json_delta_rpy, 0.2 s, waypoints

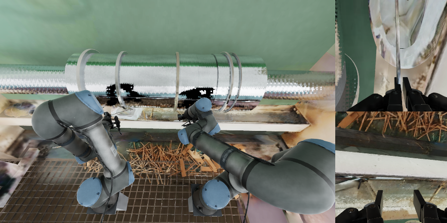R 467 -175 174, 35 24 -91, -21 96 18, 43. L 535 399 102, 84 22 -49, -48 -14 -87, 6. Camera -103 -60 942, 64 0 -77, 1 -100 2

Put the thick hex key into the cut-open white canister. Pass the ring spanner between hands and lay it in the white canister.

{"right": {"position": {"x": 0.0, "y": 0.2, "z": 0.2}, "rotation": {"roll": 0.1, "pitch": -0.1, "yaw": 0.1}, "grip": 0.50}, "left": {"position": {"x": 26.4, "y": -14.1, "z": -18.2}, "rotation": {"roll": -2.0, "pitch": 5.2, "yaw": -2.6}, "grip": 0.00}}
